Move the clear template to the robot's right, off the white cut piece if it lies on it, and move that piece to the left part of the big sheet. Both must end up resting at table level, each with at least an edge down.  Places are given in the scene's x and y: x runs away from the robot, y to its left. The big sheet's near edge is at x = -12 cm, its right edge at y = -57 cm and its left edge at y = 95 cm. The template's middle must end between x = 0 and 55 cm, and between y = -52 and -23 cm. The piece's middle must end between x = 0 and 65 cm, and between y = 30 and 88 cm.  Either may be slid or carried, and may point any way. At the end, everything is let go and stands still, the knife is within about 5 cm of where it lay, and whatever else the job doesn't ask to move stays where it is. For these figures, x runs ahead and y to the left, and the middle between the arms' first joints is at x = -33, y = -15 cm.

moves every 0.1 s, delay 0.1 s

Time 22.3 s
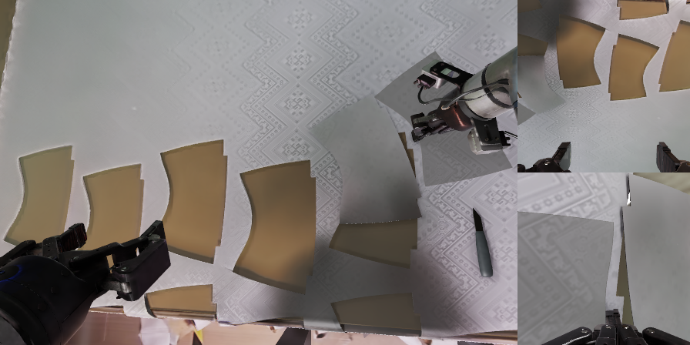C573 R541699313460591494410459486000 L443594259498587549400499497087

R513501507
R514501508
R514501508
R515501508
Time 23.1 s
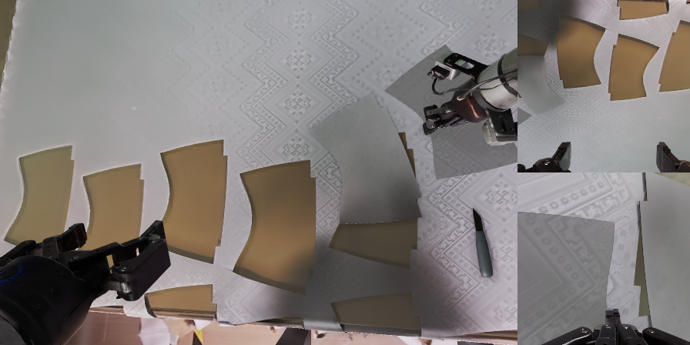C573 R547699317460591494410459486000 L443594259498587549400499497087

R515501508
R515501508
R515501508
R515501508
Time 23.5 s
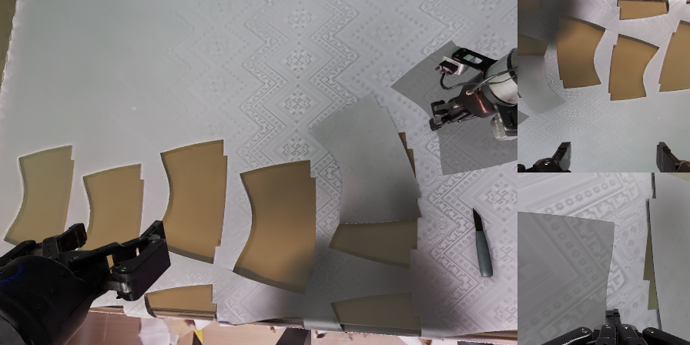C573 R550699319460591494410459486000 L443594259498587549400499497087

R515501508
R515501508
R515501508
R515501507
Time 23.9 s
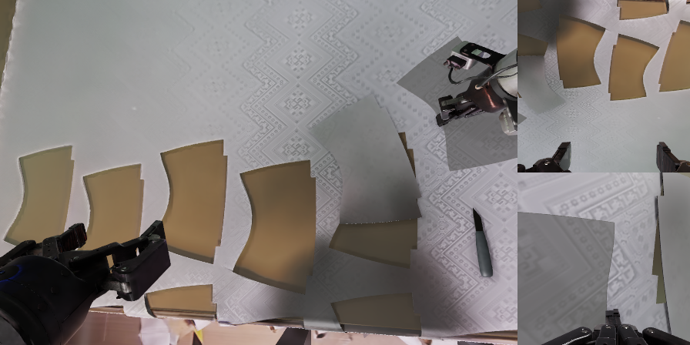C573 R554699321460591494410459485000 L443594259498587549400499497087

R515501507 L504506502499500500460
R515501507 L508511504499500500460
R515501508 L517525509497500500460
R516501508 L525538514496500500490
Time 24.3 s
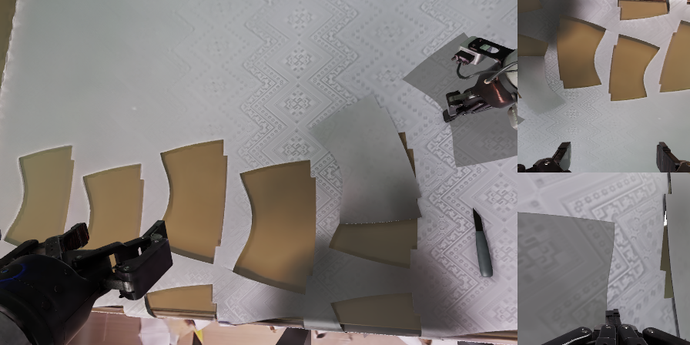C573 R557699323460591494410459485000 L444595259498588548400499498083

R516501508 L535554519493501499460
R516501508 L544566523491501499460
R515501508 L550576526489501499460
R515501507 L554582528487501499460
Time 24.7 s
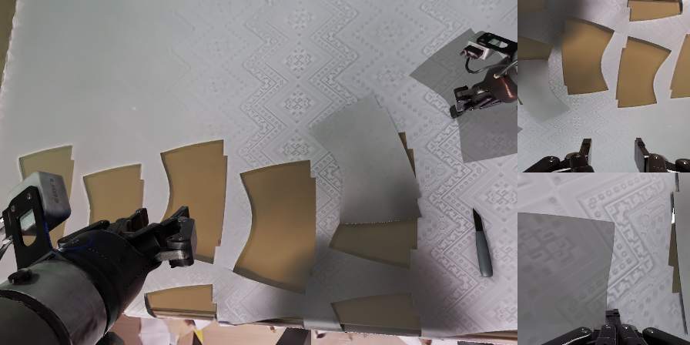C573 R561699325460591494410459486000 L451606263499590544400499498045

R514499507 L557584529485501499460
R513497506 L558585530484501499468
R510491505 L560585530483501499483
R507486503 L561585531483502499492
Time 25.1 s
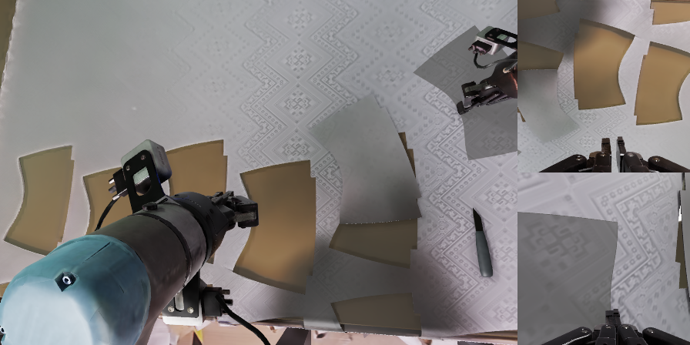C573 R564699327460591493410459486000 L464626271500594533400501499007

R504478502500500500540 L563584531483502498495
R502470502500500500540 L564582532483502498500
R501462502501500500540 L565578533484501498500
R500457501501500500540 L566575534484501499500
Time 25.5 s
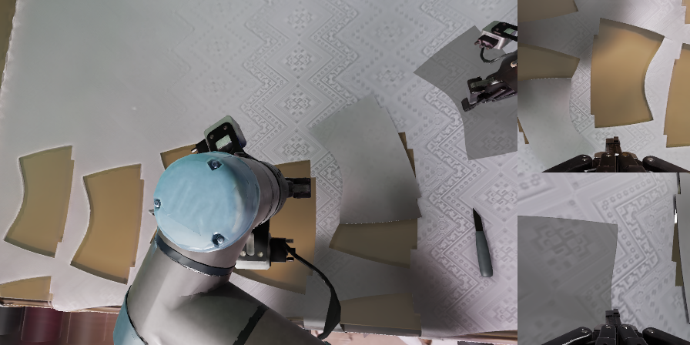C573 R565695327460591493410459486005 L479646279502598519400502500000

R500453501501500500540 L565570534486501499500
R500452501501500500540 L564566533487501499500
R500454501500500500540 L564561533489501499500
R500457501500500500540 L564557533491501499500
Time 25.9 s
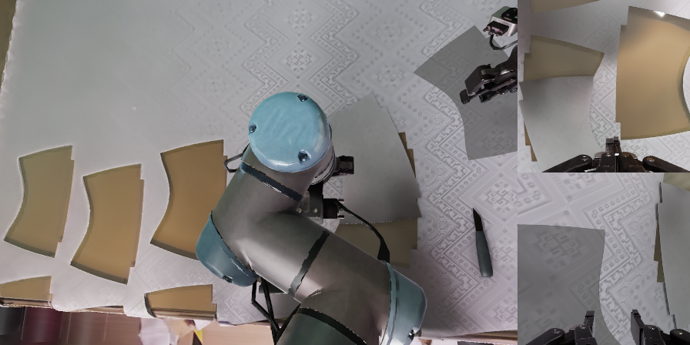C573 R565685327460591493410459486043 L494663287503600507400503501000

R500462501500500500540 L562550533493500499500
R500467500501500500529 L560544532496500499500
R500474500501500500515 L551535527
R500479500501500500508 L542527522
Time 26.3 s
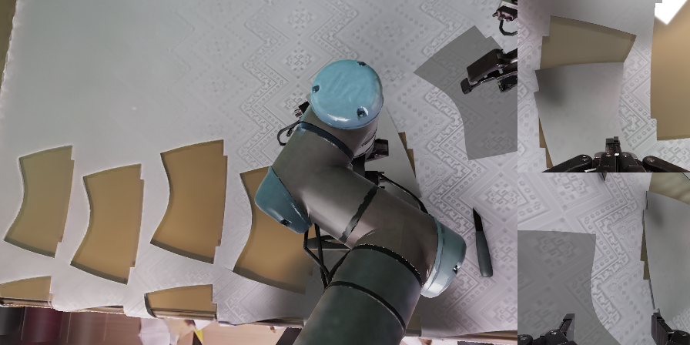C573 R565676327460591493410459486081 L509676296504600500400504501000

R500485500 L529518515
R500490501 L518511509
R500493501 L510506505
R500495501 L506503503
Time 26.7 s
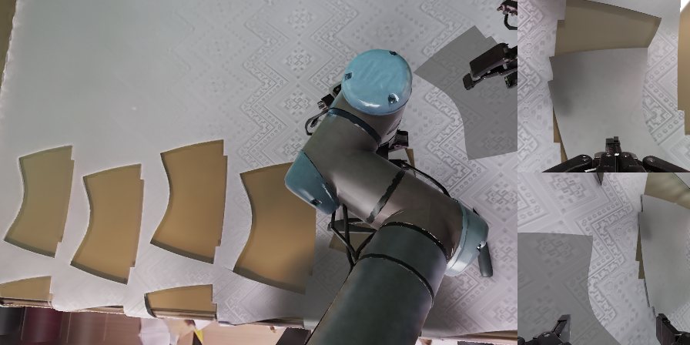C573 R565673327460591493410459486087 L516681300505600500400505501000

R500496500 L503501502
R500496500 L502500501
R500496500
R500497500
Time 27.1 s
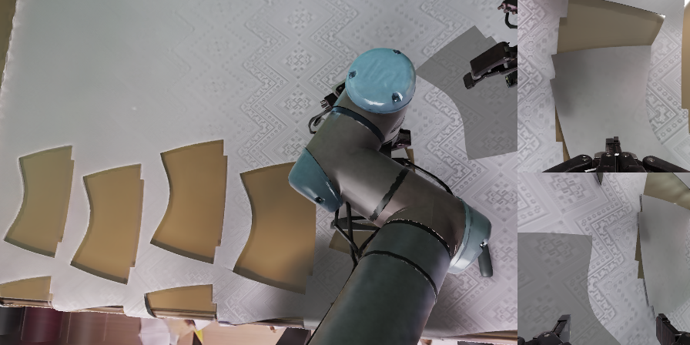C573 R565672328460591493410459486087 L517681301505600500400505501000

hold
hold
hold
hold
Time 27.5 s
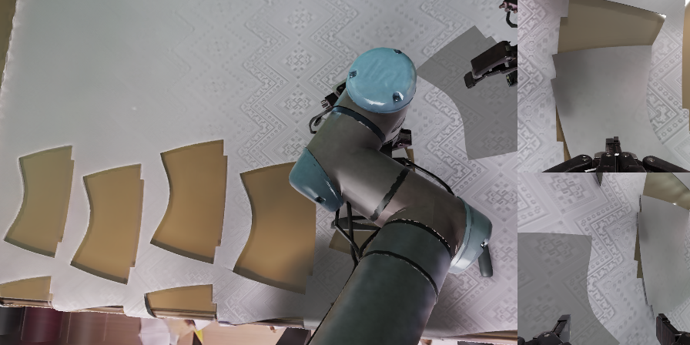C573 R565672327460591494410459486087 L518681301505600500400505501000

hold
L500505500
L500510500
L500522501
L500533501
L500541501
L499547501
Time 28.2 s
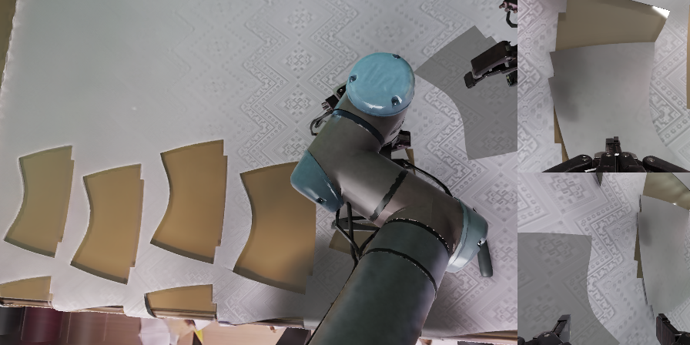C573 R565672327460591494410459486087 L518685301505600500400505501000

L499543501
L499537500
L499527500
L499519500
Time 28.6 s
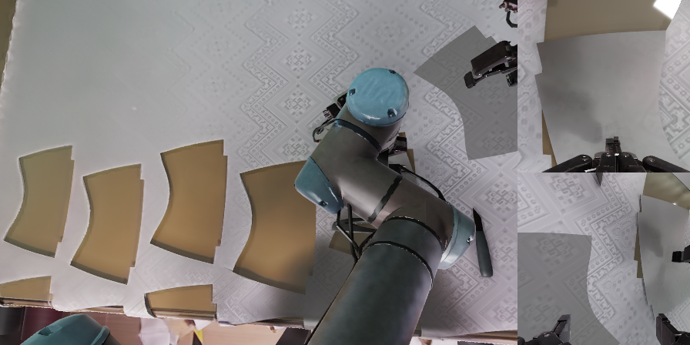C573 R565672328460591494410459486087 L518695301505600500400505501000

L499513500
L499510500
L498507499
L498505499
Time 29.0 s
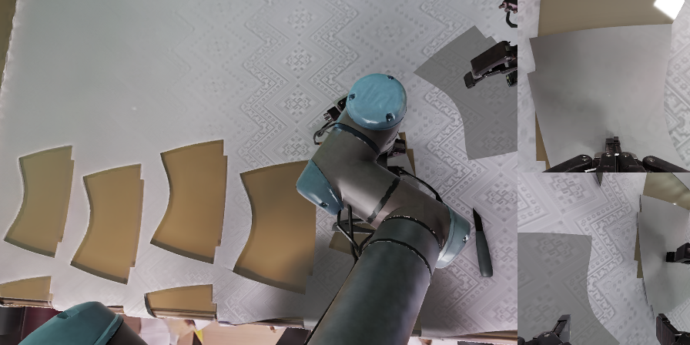C573 R565672327460591494410459486087 L518699301505600500400505501000

L498503499
L499502500
L499502500
L499502500
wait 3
L499502500
L499502500
L499502500
L499502499
L499502499
L499502499
L499501499
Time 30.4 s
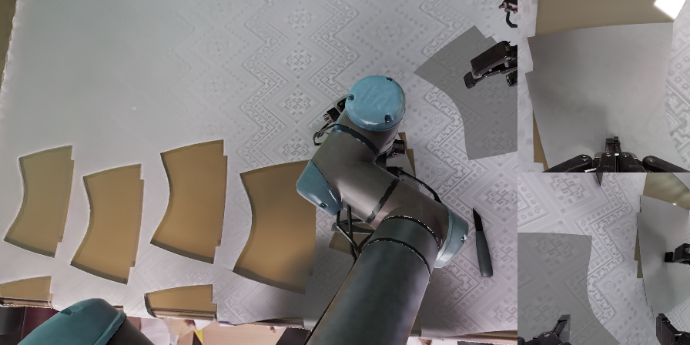C573 R565672328460591494410459486087 L518699301505600500400505501000

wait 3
L499501499
L499501499
L499501499
L499501499
hold
L499500499
hold
hold
L498500499
L497500499
L496500499
L495500499
L493501499
L492501499
L491501499
L491501499
L490501499
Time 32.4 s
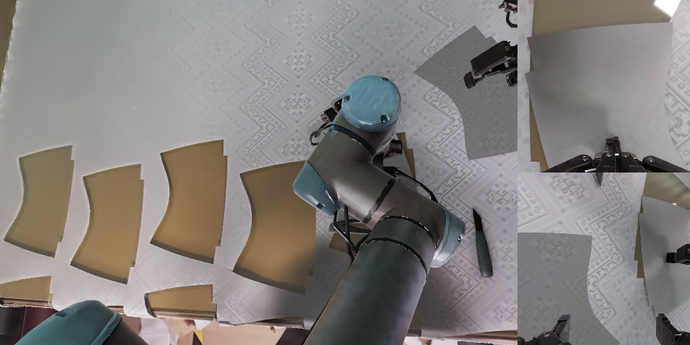C573 R565672328460591494410459486087 L517699302505600500400505501000

L490501499
L489501499
L488502499
L487502498
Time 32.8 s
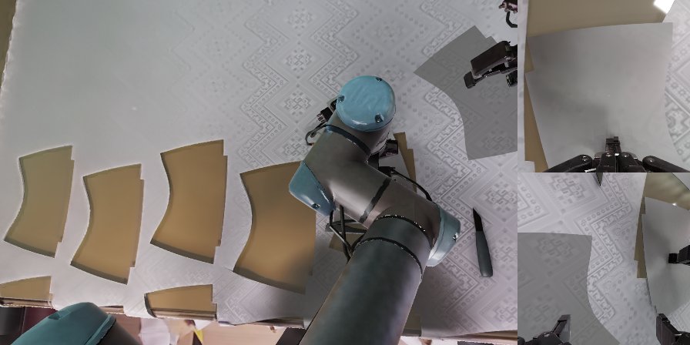C573 R565672328460591494410459486087 L515699302505600500400505501000

L487502498
L486502498
L486502498
L486501498
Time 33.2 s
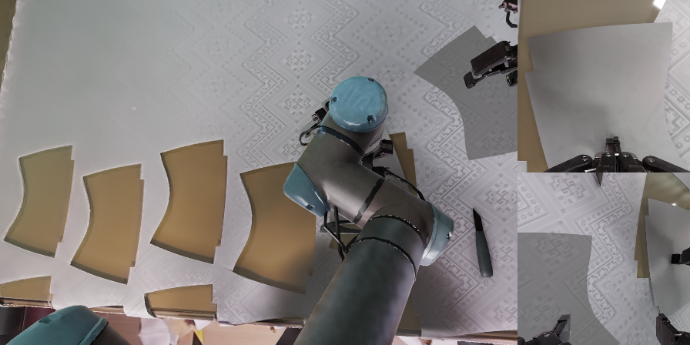C573 R565672328460591494410459486087 L512699302505600501400505501000

L486501498
L486501499
L486501499
L487502499
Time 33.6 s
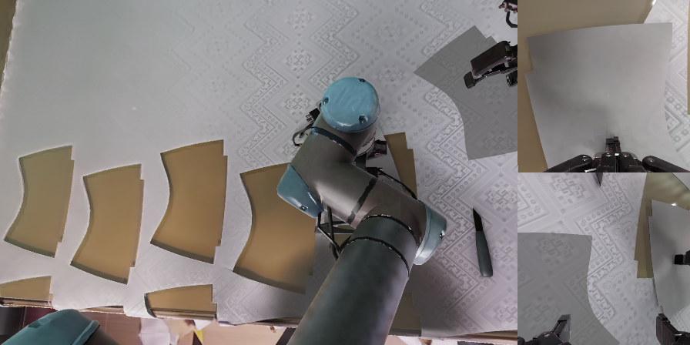C573 R565672328460591494410459486087 L510699302505600501400505501000

L488502499
L491502498
L493501498
L495501498
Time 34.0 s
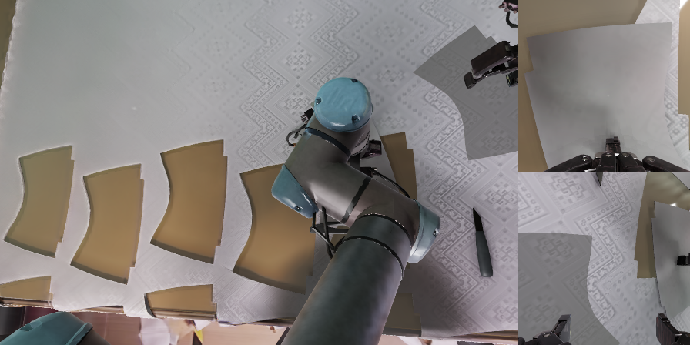C573 R565672328460591494410459486087 L507699302505600501400505501000

L496501498
L497501498
L498501498
L498501498
L498501498
L498501498
L498501499
L498501499
L498501499
L498501499
L498501499
L498501499
L498501499
L497501498
L496501498
L494501498
L493501498
L492501498
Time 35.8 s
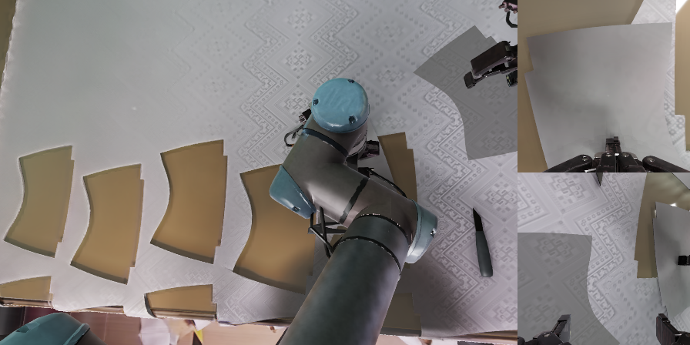C573 R565672328460591494410459486087 L506699301505600501400505501000

L491501498
L490501498
L490501498
L489501498
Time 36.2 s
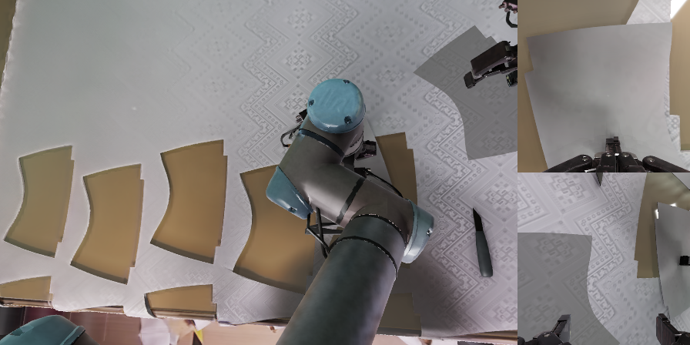C573 R565672328460591494410459486087 L505699301505600501400505501000

L489501498
L488502498
L487501498
L487501498
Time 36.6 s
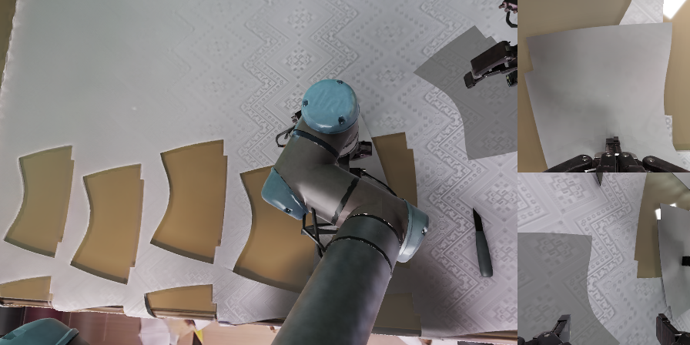C573 R565672328460591494410459486087 L503699301505600501400505501000

L487501498
L487501498
L487501498
L487501498
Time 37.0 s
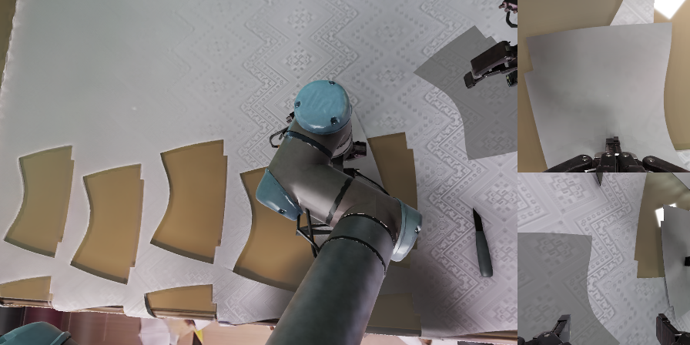C573 R565672328460591494410459486087 L500699301505600500400505501000

L487501498
L487502498
L486501498
L486501498
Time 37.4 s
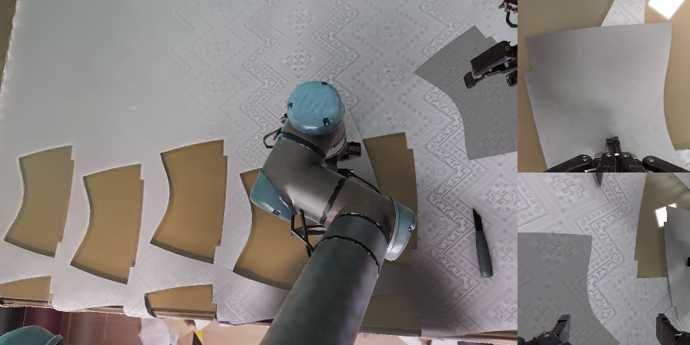C573 R565672328460591494410459486087 L498699301505600501400505501000

L486501498
L487501498
L487501498
L487501498
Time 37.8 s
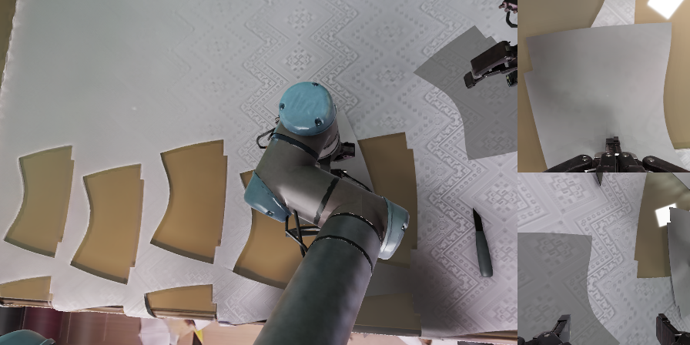C573 R565672328460591494410459486087 L495699301505600501400505501000

L487501498
L487501498
L487501498
L487501498
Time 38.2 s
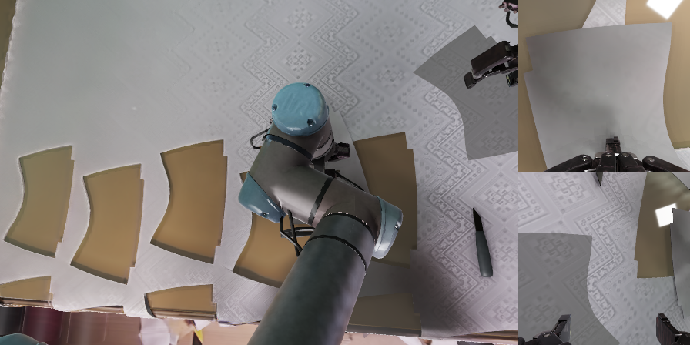C573 R565672328460591494410459486087 L492699301505600500400505501000

L487501498
L487501498
L486501498
L486501498
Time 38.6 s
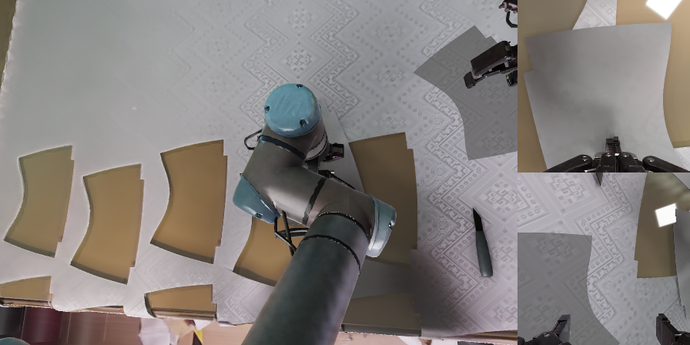C573 R565672328460591494410459486087 L490699301505600500400505501000

L486501498
L487501498
L487501498
L487501498
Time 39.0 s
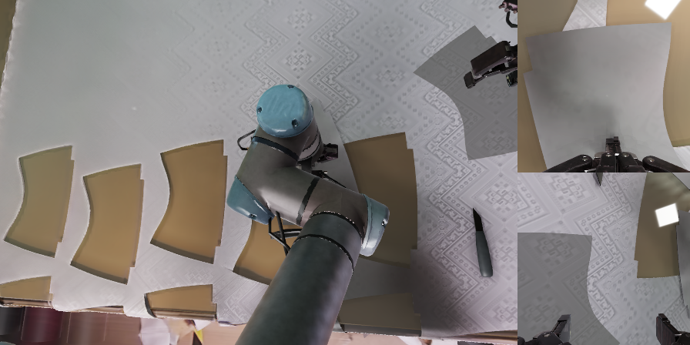C573 R565672328460591494410459486087 L487699300505600500400505501000

L487501498
L487501498
L487501498
L487501497
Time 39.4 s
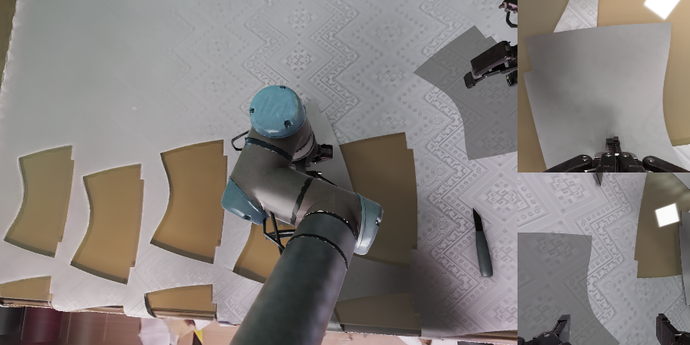C573 R565672328460591494410459486087 L484699300505600500400505501000

L487501497
L487501497
L487501498
L486501498
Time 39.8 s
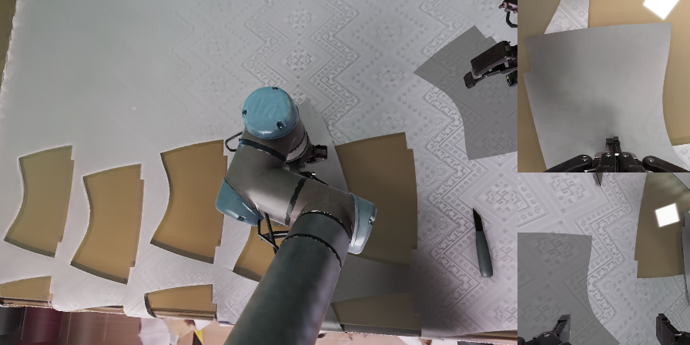C573 R565672328460591494410459486087 L482699300505600501400505501000

L486501498
L486501498
L487501498
L500500500
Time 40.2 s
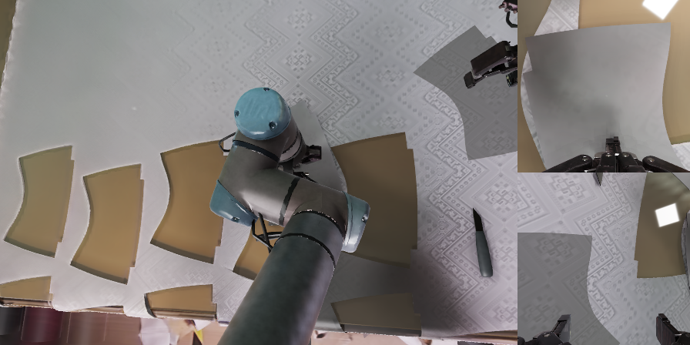C573 R565672328460591494410459486087 L479699300505600501400505501000

L500500500
hold
hold
hold
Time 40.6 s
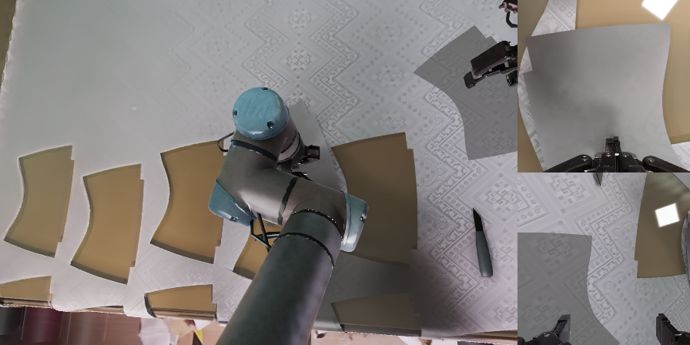C573 R565672328460591494410459486087 L478699300505600500400505501000

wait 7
L501500500
L500500500
L498500500
L497500500
L495500500
L494500500
L493500499
L492500499
L491500499
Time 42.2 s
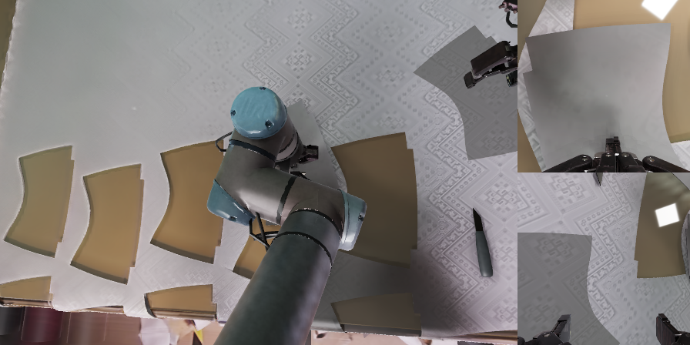C573 R565672328460591494410459486087 L478699300505600500400505501000

L490501498
L490501498
L490500498
L489500498
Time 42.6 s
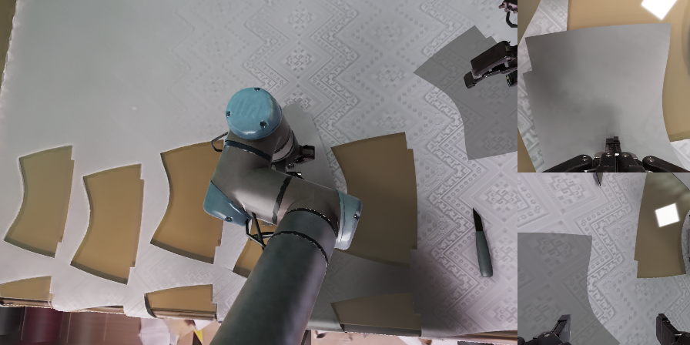C573 R565672328460591494410459486087 L476699300505600500400505501000

L489501498
L489501498
L489501498
L488500498
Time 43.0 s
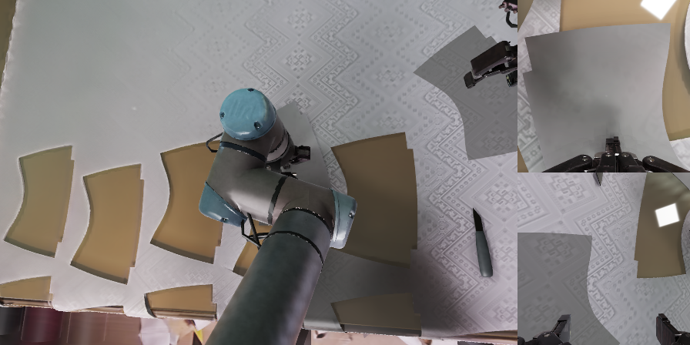C573 R565672328460591494410459486087 L474699300505600500400505501000

L488500498
L488501498
L488501498
L488501498
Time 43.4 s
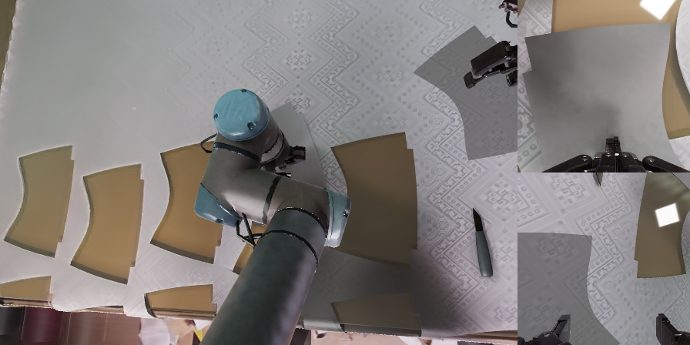C573 R565672328460591494410459486087 L471699300505600500400505501000

L488501498
L488501498
L488501498
L488500498
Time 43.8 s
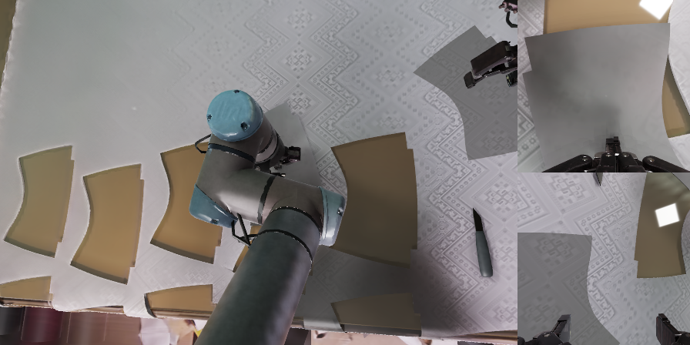C573 R565672328460591494410459486087 L469699300505600501400505501000

L489500498
L489501498
L489501498
L489501498
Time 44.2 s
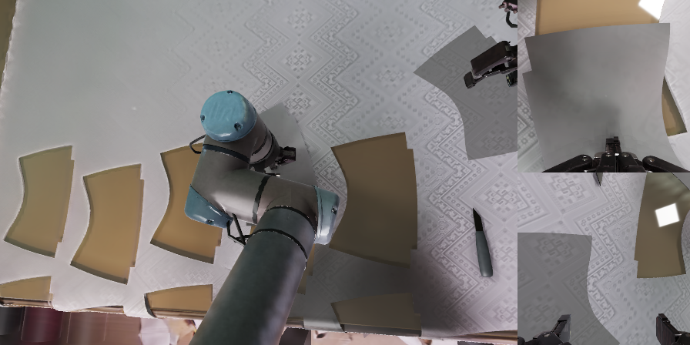C573 R565672328460591494410459486087 L466699300505600501400505501000

L488501498
L488501498
L488501498
L488501498
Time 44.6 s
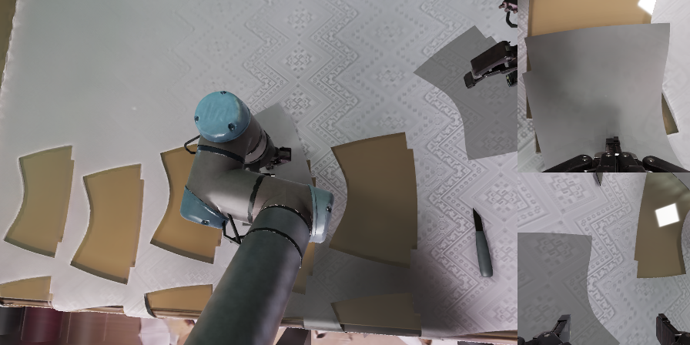C573 R565672328460591494410459486087 L464699300505600501400505501000

L488501498
L488501497
L488500497
L488501497
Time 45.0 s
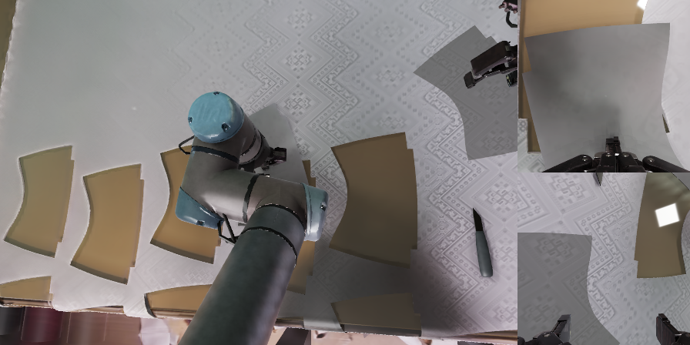C573 R565672328460591494410459486087 L462699299505600501400505501000

L488501497
L488501498
L488501498
L488501498
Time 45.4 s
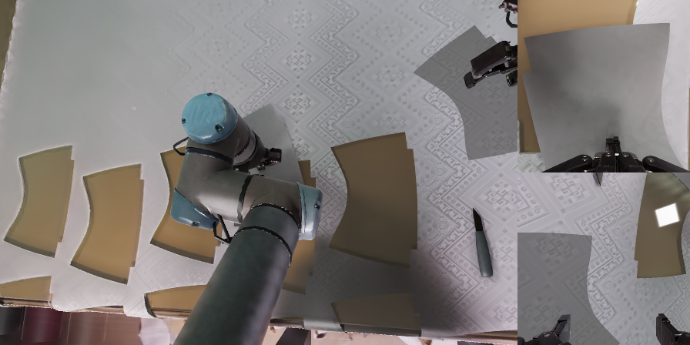C573 R565672328460591494410459486087 L459699299505600501400505501000

L489501498
L489501498
L489501498
L488501498
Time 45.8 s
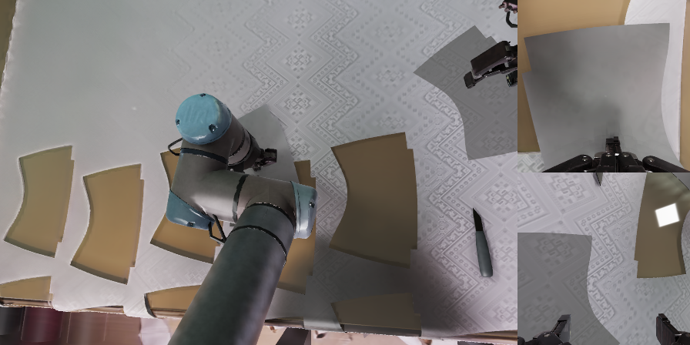C573 R565672328460591494410459486087 L457699299505600501400505501000

L488501498
L488501497
L488501498
L488501498
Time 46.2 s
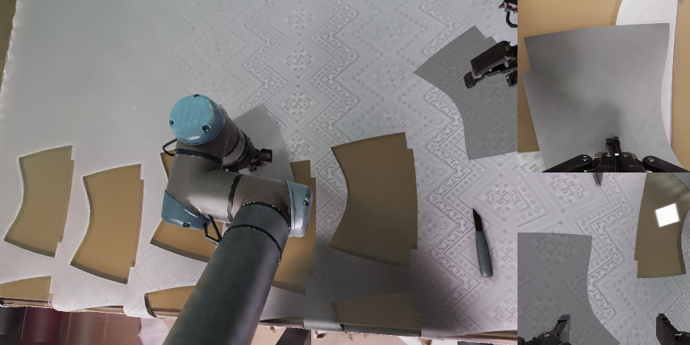C573 R565672328460591494410459486087 L454699299505600501400505501000

L488501498
L488501498
L488501498
L488501498
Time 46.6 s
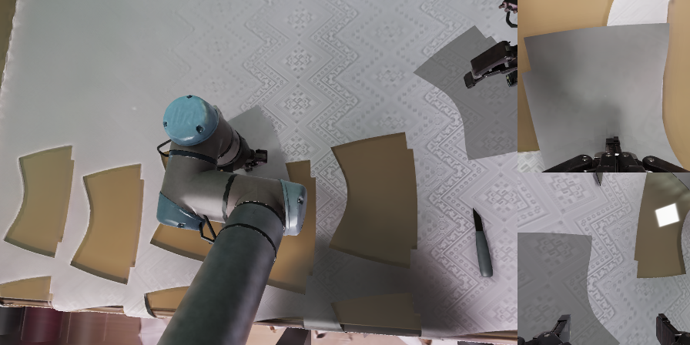C573 R565672328460591494410459486087 L452699299505600501400505501000

L489501498
L489501498
L489501498
L488501498
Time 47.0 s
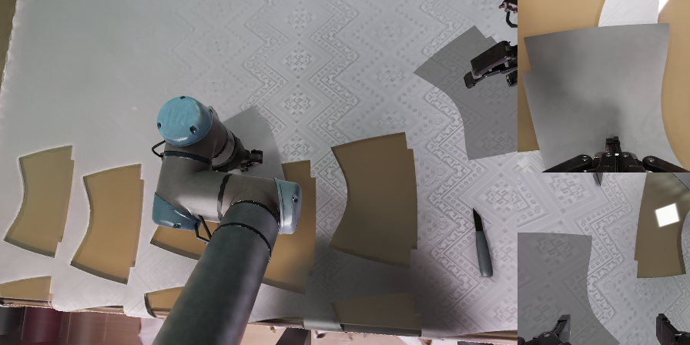C573 R565672328460591494410459486087 L449699299505600501400505501000

L488501498
L488501498
L488501498
L489501498
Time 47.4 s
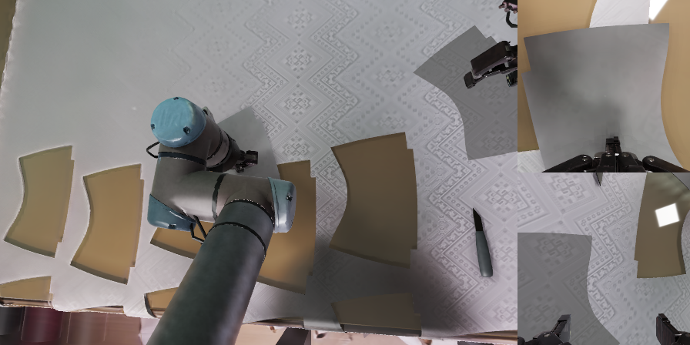C573 R565672328460591494410459486087 L447699298505600501400505501000

L489501498
L489501498
L489501498
L488501498
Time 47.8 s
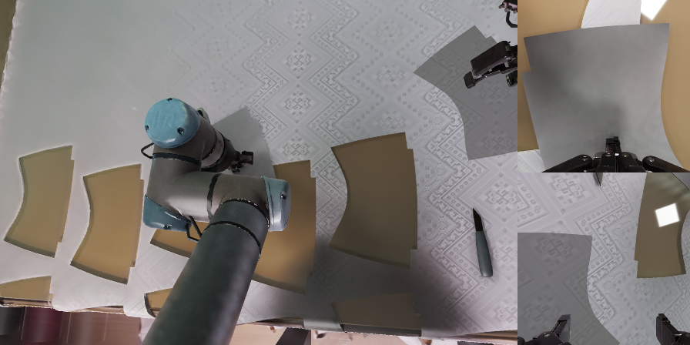C573 R565672328460591494410459486087 L445699298505600501400505501000

L488501499
L488501499
L489501499
L489501498
